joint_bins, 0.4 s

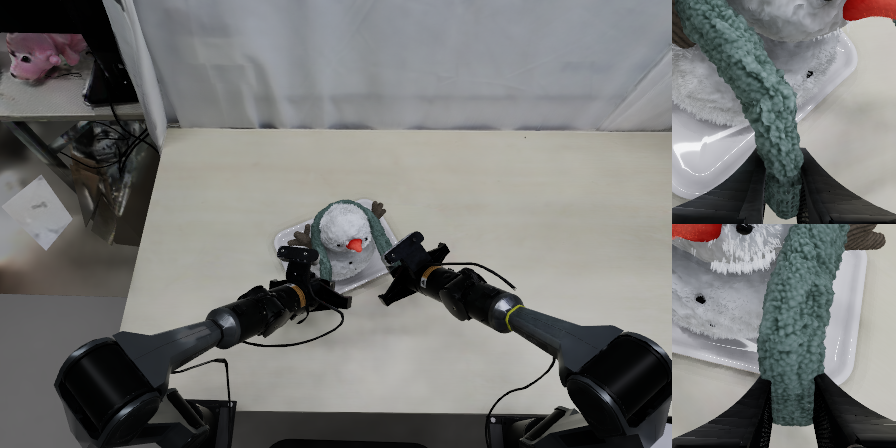R joints 37 95 -42 0 2 -6, 313 -66 110, 52 38 -77, 67 -74 8, 21. L joints -43 86 -34 2 2 -33, 263 76 110, 49 -40 -78, -28 -91 30, 14. Camera -44 40 958, 47 2 -88, 4 -100 0

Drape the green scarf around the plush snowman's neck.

130 151 152 124 59 130 0 125 155 154 120 55 140 0
